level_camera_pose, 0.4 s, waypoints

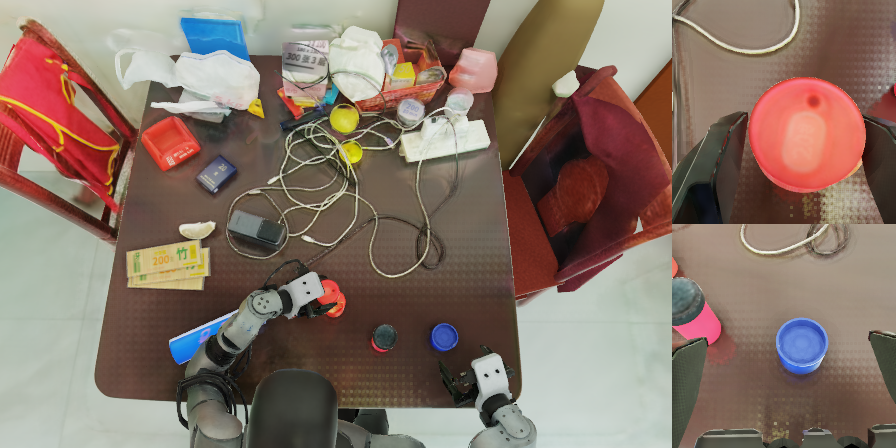R 243 946 83, -29 59 76, 95 4 32, 82. L -15 1003 223, 77 56 30, 35 2 -94, 53. Camera 1108, 0 94 35, 100 0 0
R561737271471559576595504532082 L496751306577556530535502406053

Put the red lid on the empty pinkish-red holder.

L484745317576547546548507413013
